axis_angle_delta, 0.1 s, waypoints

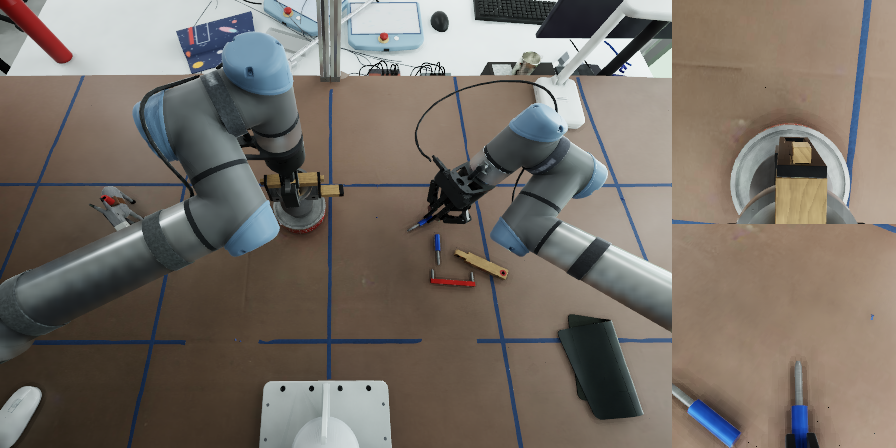R 496 -266 17, -20 37 -91, 87 49 1, 11. L 525 71 137, 0 -1 -100, 100 8 0, 81. Camera 227 -15 696, 35 -1 -94, -1 -100 1

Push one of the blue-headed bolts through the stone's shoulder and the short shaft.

right position: -0.2 0.4 2.1; rotation: 0.08 0.34 -0.94 1.1; gripper: 0.0
left position: 0.0 -0.1 0.1; rotation: 0.79 -0.15 0.59 0.5; gripper: 4.0
